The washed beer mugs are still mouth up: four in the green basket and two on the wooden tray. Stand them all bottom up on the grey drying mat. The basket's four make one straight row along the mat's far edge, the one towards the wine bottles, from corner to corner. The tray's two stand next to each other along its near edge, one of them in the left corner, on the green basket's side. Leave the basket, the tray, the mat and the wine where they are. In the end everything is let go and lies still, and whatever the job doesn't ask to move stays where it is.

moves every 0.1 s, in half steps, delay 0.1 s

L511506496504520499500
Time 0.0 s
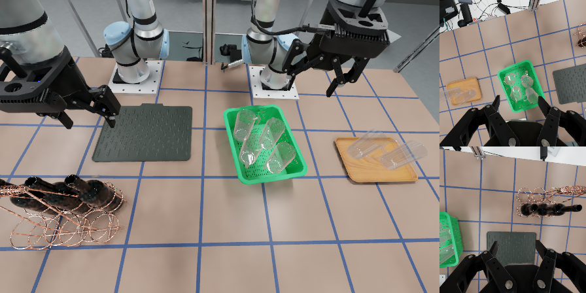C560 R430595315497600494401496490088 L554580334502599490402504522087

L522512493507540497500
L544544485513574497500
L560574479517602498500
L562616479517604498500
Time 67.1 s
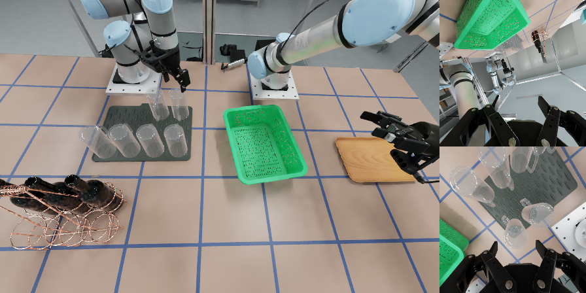C560 R460636397501600499421501561088 L596592327405500531471464412087

R500400502
R500434502
R500460500
R500478500
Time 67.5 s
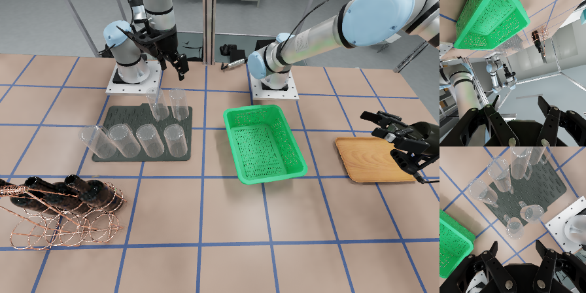C560 R460624397501600499421501561088 L596592327405500531471464412087

R500488500
R500492500
R500496500
hold
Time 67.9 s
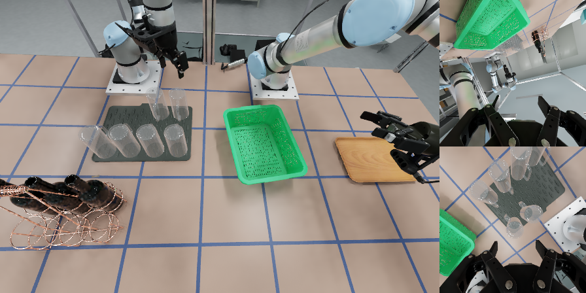C560 R460622397501600499421501561088 L596592327405500531471464412087

hold
hold
hold
hold
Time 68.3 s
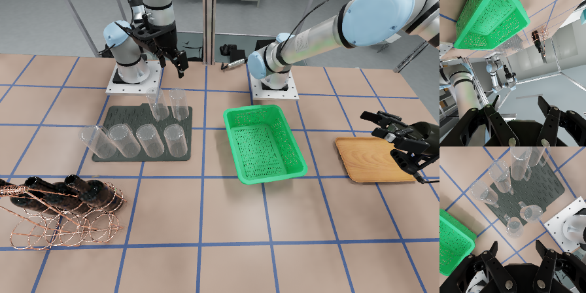C560 R460622397501600499421501561088 L596592327405500531471464412087

hold
hold
hold
hold
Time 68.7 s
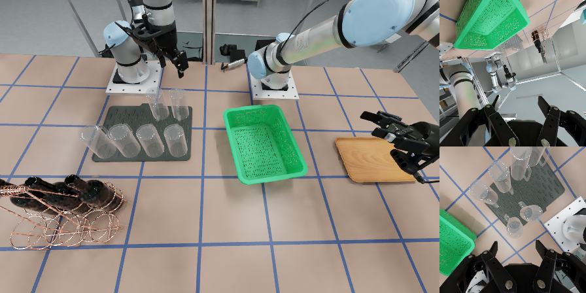C560 R460622397501600499421501561088 L596592327405500531471464412087

hold
hold
hold
hold
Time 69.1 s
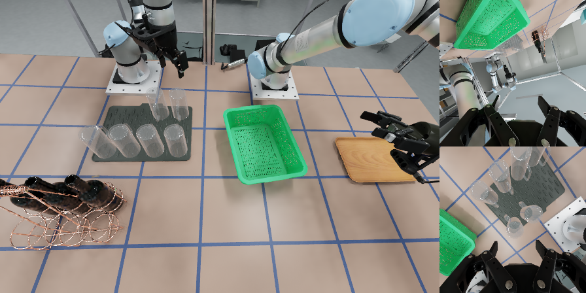C560 R460621397501600499421502561088 L596592327405500531471464412087

done
